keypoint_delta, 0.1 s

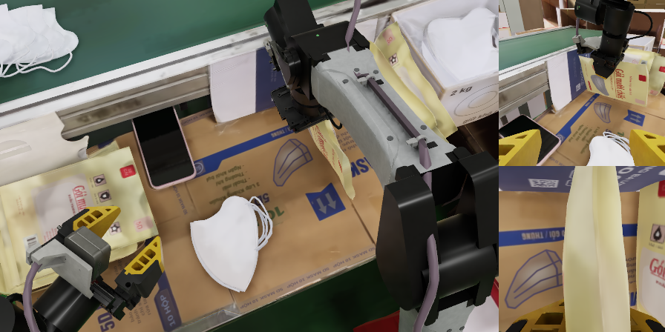R 99 699 413, 13 95 28, 91 -23 36, 9. L -140 593 186, 57 8 82, 82 -1 -57, 60. Camera 806, 0 91 42, 100 0 0

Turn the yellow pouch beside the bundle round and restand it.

R499484495503495513492497508 L500500500496500503504500497
